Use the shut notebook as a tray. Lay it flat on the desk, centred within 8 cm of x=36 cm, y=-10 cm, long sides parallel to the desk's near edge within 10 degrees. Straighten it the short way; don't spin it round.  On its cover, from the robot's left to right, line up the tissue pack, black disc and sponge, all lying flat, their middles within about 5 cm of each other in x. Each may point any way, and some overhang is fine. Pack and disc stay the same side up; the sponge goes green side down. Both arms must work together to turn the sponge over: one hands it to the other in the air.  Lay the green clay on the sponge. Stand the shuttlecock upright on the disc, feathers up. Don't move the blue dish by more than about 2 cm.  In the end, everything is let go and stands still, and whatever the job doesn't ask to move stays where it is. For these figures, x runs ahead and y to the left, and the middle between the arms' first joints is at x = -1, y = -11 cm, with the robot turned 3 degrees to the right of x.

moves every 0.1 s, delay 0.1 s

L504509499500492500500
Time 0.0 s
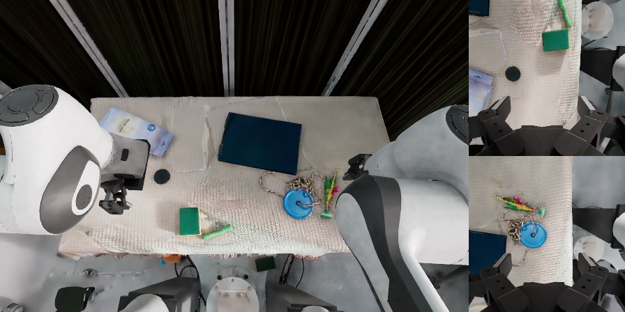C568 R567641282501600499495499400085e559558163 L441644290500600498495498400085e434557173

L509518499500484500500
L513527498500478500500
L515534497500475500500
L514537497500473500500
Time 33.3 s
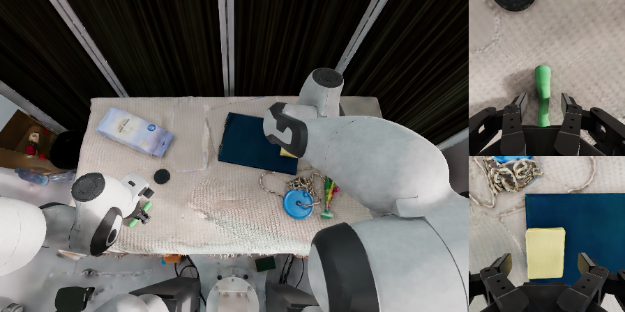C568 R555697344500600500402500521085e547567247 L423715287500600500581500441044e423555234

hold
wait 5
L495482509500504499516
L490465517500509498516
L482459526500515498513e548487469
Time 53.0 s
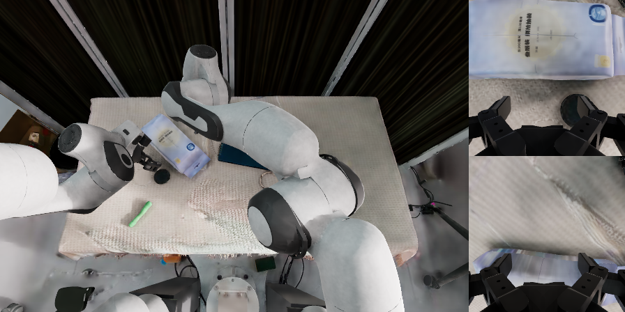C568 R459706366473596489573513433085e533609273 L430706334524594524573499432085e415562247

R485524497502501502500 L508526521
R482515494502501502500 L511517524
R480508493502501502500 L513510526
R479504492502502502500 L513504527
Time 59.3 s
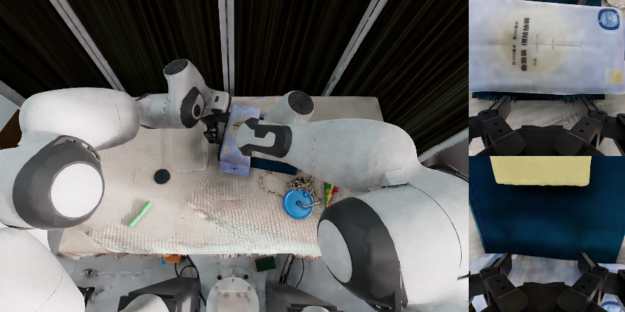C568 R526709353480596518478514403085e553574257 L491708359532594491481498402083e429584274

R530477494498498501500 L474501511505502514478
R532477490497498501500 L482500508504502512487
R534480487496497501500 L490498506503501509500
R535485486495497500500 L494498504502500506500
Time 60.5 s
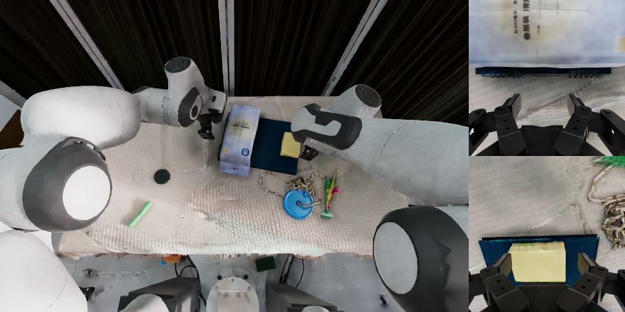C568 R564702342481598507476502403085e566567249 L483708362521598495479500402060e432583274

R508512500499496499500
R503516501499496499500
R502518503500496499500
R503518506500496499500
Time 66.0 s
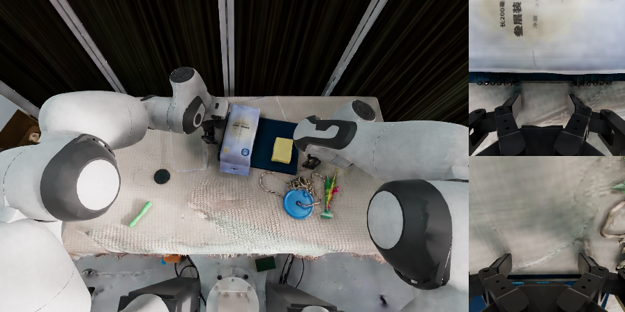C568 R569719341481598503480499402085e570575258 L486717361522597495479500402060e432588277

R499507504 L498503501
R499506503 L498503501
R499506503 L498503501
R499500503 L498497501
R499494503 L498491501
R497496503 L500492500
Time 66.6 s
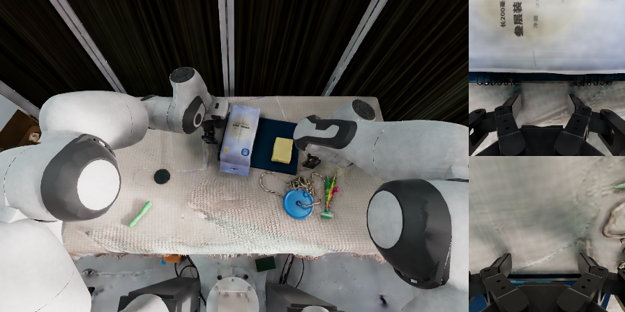C568 R569719341481598504480500402085e570575258 L486717362522597495480500402060e432588277

R494498502 L503495499
R490499501 L506496496
R487500501 L509496495
R486500502 L510496495
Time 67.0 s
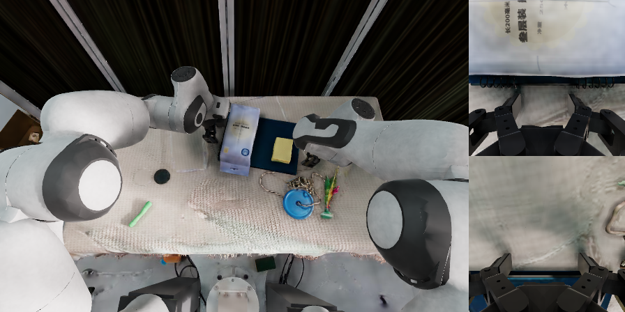C568 R568718342481598504480500402085e570575258 L487716362522597496479500402060e433588277

R486499503 L510496496
R485499503 L510496496
R484499503 L511496496
R479499505 L516496494
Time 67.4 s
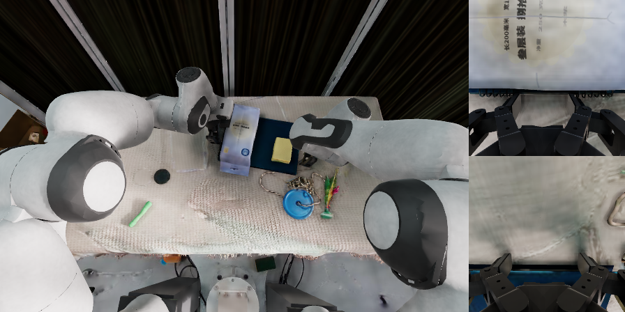C568 R566718343481598504481500402085e569576258 L489716361521598496480500402060e434588277

R474499506 L521496493
R469499507 L527496491
R464499508 L532496490
R465495508 L532490490
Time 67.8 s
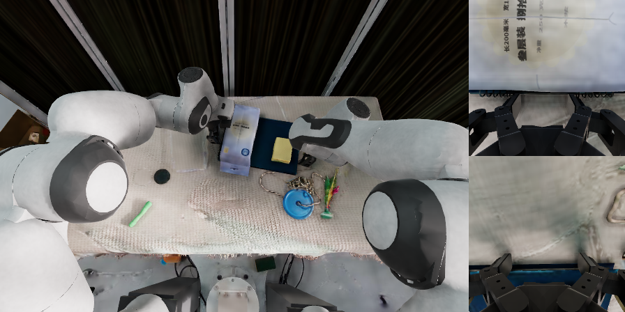C568 R566718343481598504478500402085e569576258 L489716361519598496480500402060e435588277

R465491508 L532484490
R465485508 L532476490
R465479507 L532467490
R465473506 L532459489
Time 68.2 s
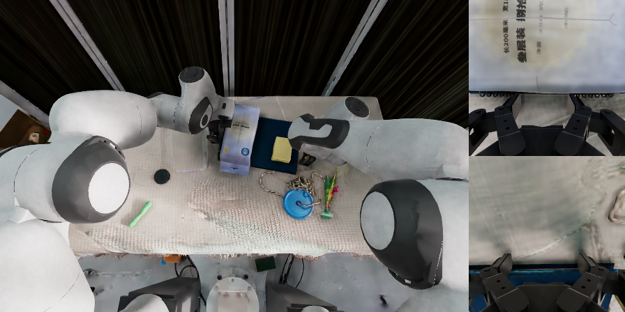C568 R566718344482598504479500402085e568576258 L489716362518598497480501402060e436587277

R465468503 L533452487498500498500
R466471501 L533459485498500497500
R467475499 L534468483497500496500
R467480498 L534478481497500496500
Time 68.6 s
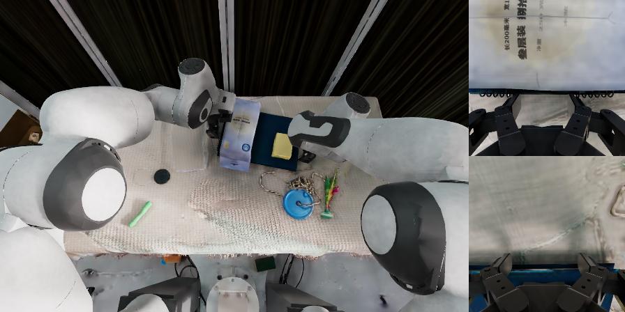C568 R565714345482598506479502402085e567574257 L489708364517599499480502402060e436584274

R467483496498498501500 L534484480496500495500
R467484496498498501500 L533487480496500495500
R467484496498498501500 L533487480496500495500
R467484496498499502500 L534487481496500495500
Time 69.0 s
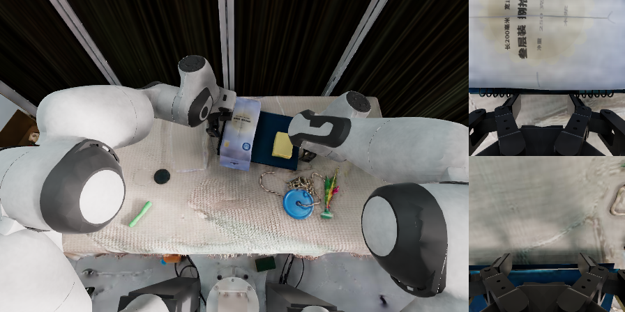C568 R565714346483598506479502402085e567574257 L489707364516599499480502402060e436583274

R467484496498499502500 L534486481497500495500
R464483497498499502500 L530486481497500495500
R461483497498498502500 L527486481497500495500
R454482496498498502500 L521486479497500495500
R449481496498498502500 L515486478497499495500
R444480495498498502500 L511485477497499495500
R442480493498498502500 L509484476498499495500
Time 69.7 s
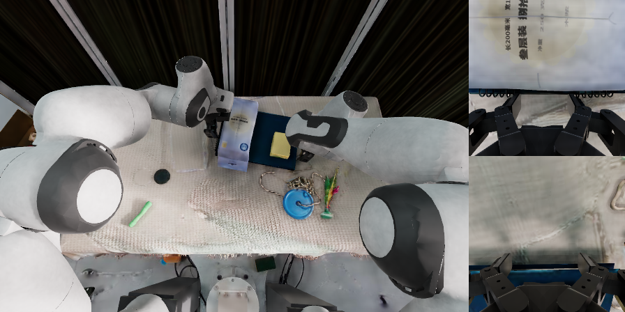C568 R563714346483598506480502402085e566574257 L486708363516599498481501402060e435582273

R442480490498498502500 L509484473498500494500
R443481487498498502500 L510484471498500494500
R444482484498498502500 L511484468498500494500
R444482482498498502500 L512484466499500494500
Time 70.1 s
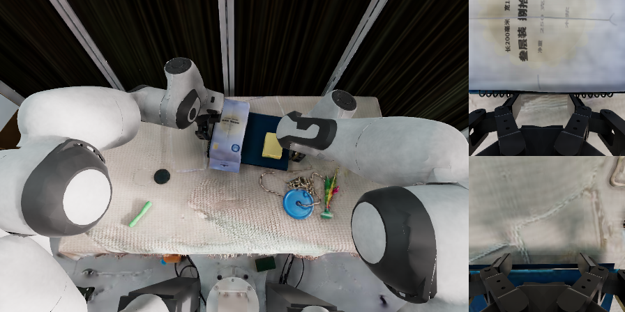C568 R555713345483598505482501402085e563573257 L478708361515599497483500401060e432580272

R445482480499498502500 L512484464499499493500
R444483478 L511484462500499493500
R443483475500498501500 L510484460500499494500
R443483473500498501500 L510484458500499494500
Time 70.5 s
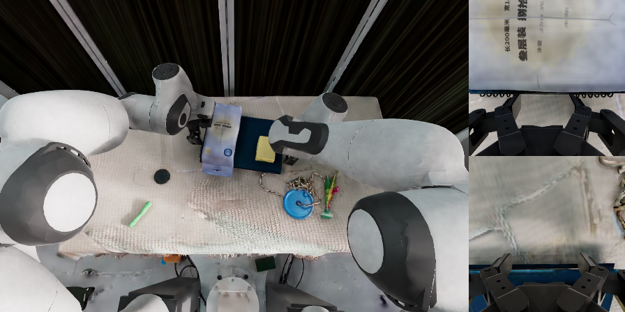C568 R548713341482598503484500401085e561572255 L471708355516599497486499401060e429576268

R442483470500497501500 L510484455500499494500
R443483468500497502500 L510484453500499494500
R443483465500497502500 L511485450500499495500
R444483463500497502500 L511486449500499495500
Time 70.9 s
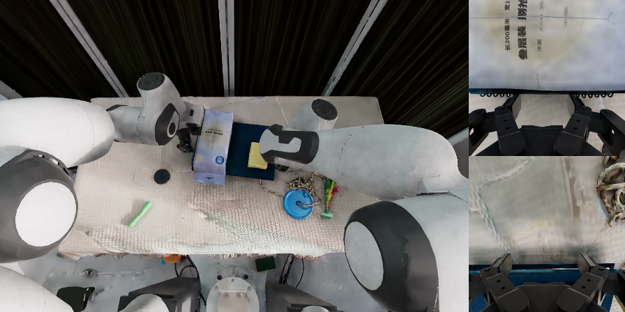C568 R542713336482598502486500401085e559570253 L464707348517599497488499401060e426572263

R445483462500497502500 L512486448500499496500
R445483461501497502500 L513487448501499496500
R446483459501498502500 L514487447501499496500
R447482458501498502500 L515488447501499496500
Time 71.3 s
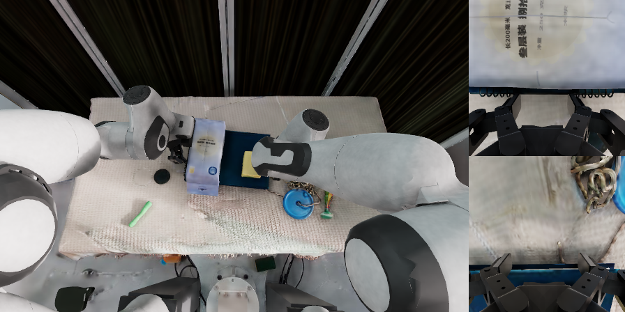C568 R536713328483598502489500401085e557567250 L458707337518598497491499400060e425566256

R447482457500498502500 L515489446501499497500
R448482457500498502500 L516490446
R449482456501498503500 L517491446500499498500
R450482455501498503500 L518492446
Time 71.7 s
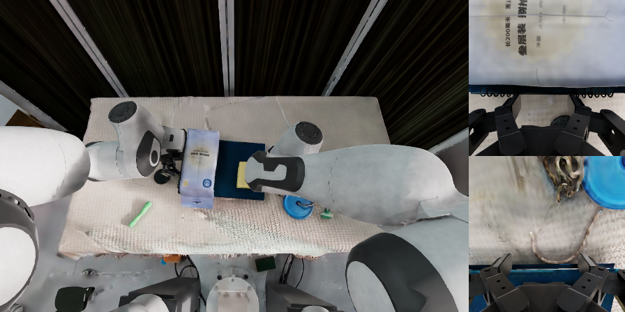C568 R530713317483599501492499400085e555564245 L453705325519598499493500400060e425561247

R451482455501497503500 L519493445500499498500
R452481456501497502500 L520495444
R453481456501496502500 L521496444499498499500
R453481455501496502500 L521497444
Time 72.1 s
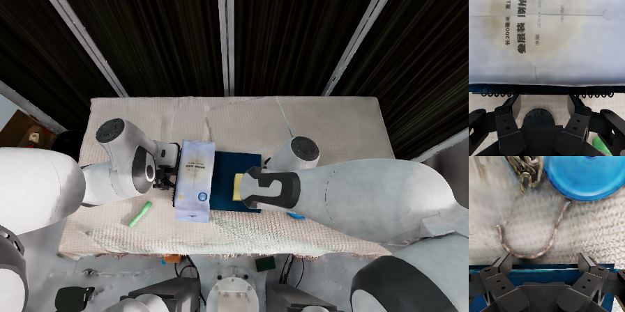C568 R527713306483599500493499400085e554561241 L449704313520598500495501400060e429556239

R454482455502496503500 L522499444498498499500
R455483455502496503500 L523501444
R457483465502497502500 L525502456
R459484471501497502500 L527504462497499499500
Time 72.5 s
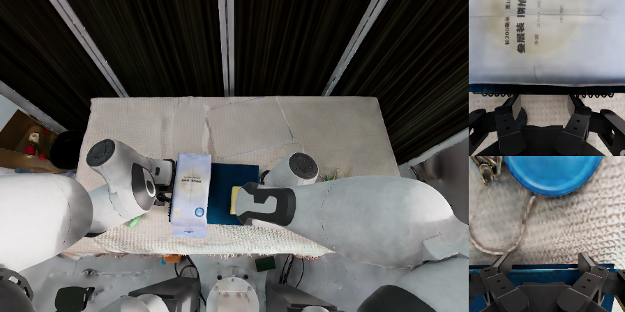C568 R525714297483598500495499400085e553559237 L447704302520598501496502400060e435553232

R460485476501497502500 L528505468497499498500
R461490482501498503500 L530510475497499497500
R462495487501498503500 L530514481497500497500
R463499491501498503500 L532517486496500496500
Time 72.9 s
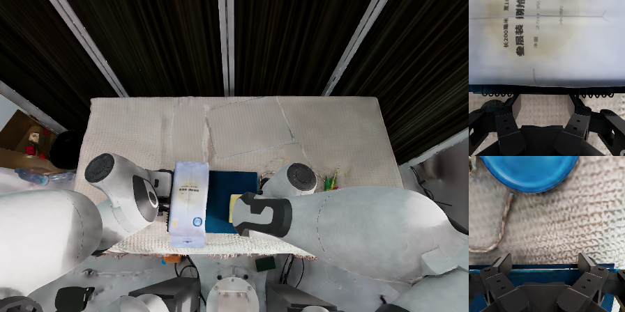C568 R524714291483599500496499400085e552558235 L446705296517598503497503400060e438552228

R464502494501498503500 L533519489496500495500
R465502495500498503500 L534518490496500495500
R465502495500498503500 L534518490495500495500
R464502496499498503500 L533517490495499495500
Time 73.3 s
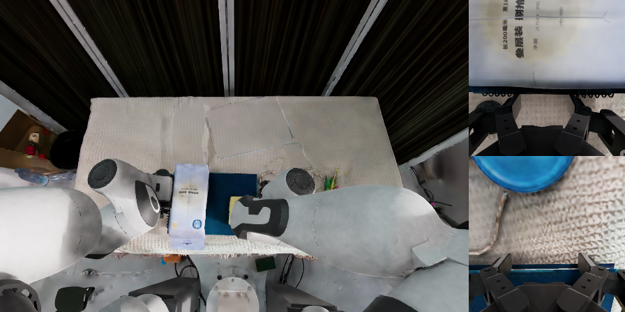C568 R524716290483599501496501400085e552559237 L446709295517598504497504400060e435553232

R463501497500498503500 L532516491495499495500
R463501498500498503500 L532516491495499495500
R463502499500498503500 L532515492495499496500e496508522
R463501499500498503500 L532513492495499496500e499507519
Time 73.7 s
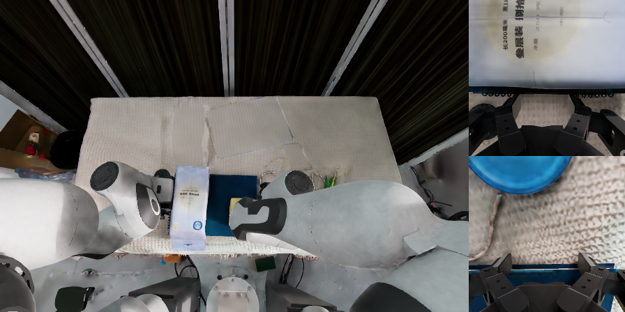C568 R524718290484599501495501400085e552561239 L446711295517598503497504400060e432555236

R463500499499498503500 L533510492495499496500
R463500499499498504500 L533508492495499496500
R463500498499498504500 L533506492495499496500
R463500499499498503500 L533505492495500496500
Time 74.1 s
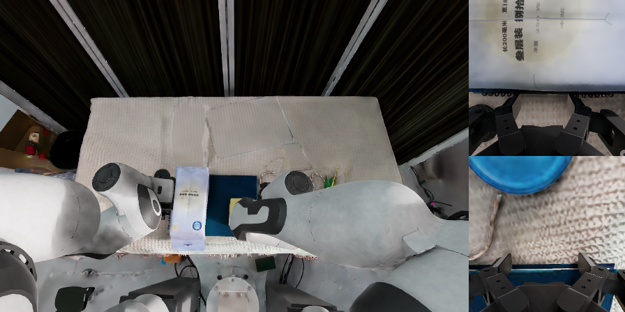C568 R524718290484599502495501400085e552561239 L446713295517598503497504400060e431556238

R463500498499498503500 L533505492495500496500
R463500498499498503500 L533505492495500495500
R463500498499498503500 L533505492495500495500
R463500498499498503500 L533505492495499495500
R474501498499498503500 L522506493495499495500
R485501497499498503500 L511507494495500495500
R494501497499498503500 L502506494495500496500
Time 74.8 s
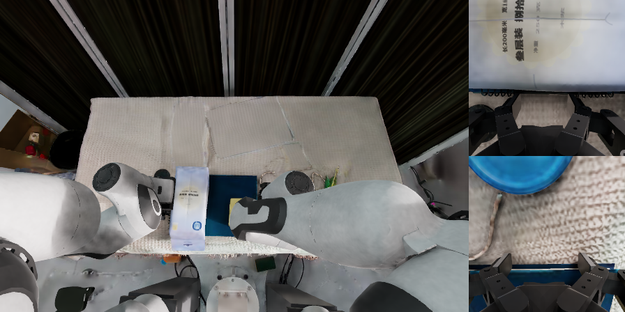C568 R524718290483599502496501400085e552561239 L446713295517598503497504400060e431556239

R503501496499498503500 L493505495496500496500
R509497496 L486498496497500497500
R516493496 L478492495497500498500
R515478495498507500500 L478490499497501500525
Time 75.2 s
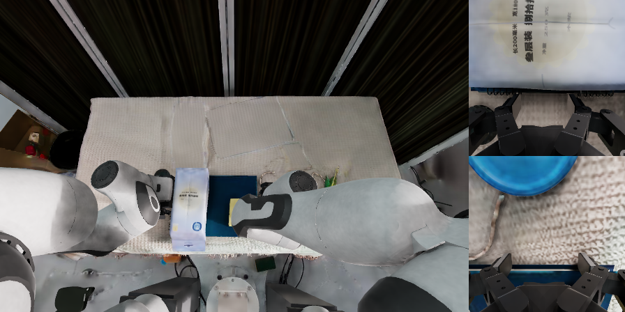C568 R526718290481598502498501400085e554560239 L445714296520598501499502400060e430556240

R511464493497513499500 L480488504498501503525
R506457492497516499500 L485488506498501504522
R501457489497520498500 L489488509498500506514
R498461486497523497500 L491488512498499507506
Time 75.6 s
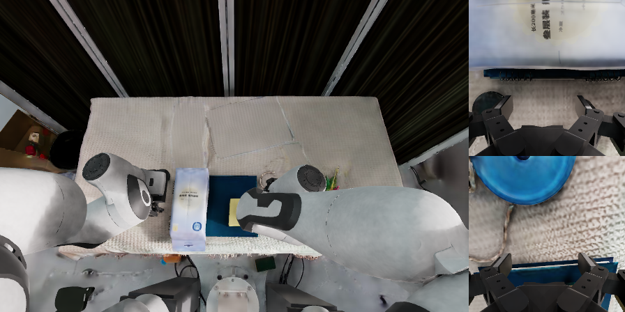C568 R527712292480598502487500401085e555557233 L441712300518598501497502400082e429556239

R496470483496526496500 L493491516498499508500
R495478483495528496500 L493494518497498508500
R494484483495529496500 L493499519497498507500
R494488484495529496500 L494504520497498506500
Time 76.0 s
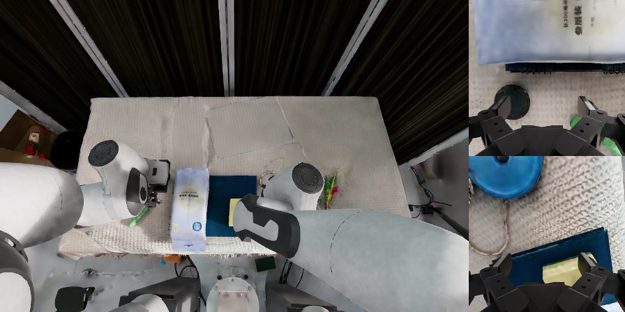C568 R524704292483598505463498407085e553554223 L439709307510599502496503400085e429556239

R493491484495530496500 L495510520497498505500
R493492485495530496500 L496514521496498505500
R492493485495530496500 L497516521496498505500
R491493485495529496500 L497516522496498505500
